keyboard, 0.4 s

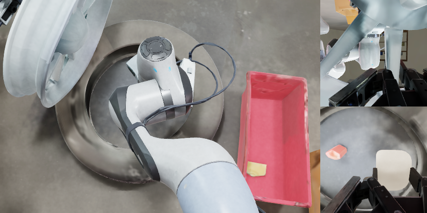R -12 946 337, -1 100 -1, -8 -1 -100, 54. L -234 679 493, 90 19 -39, 40 0 92, 17. Camera 1163, 0 94 33, 100 0 0

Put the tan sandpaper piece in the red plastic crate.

R> d112 r8 s27 e1 x40 L> x16
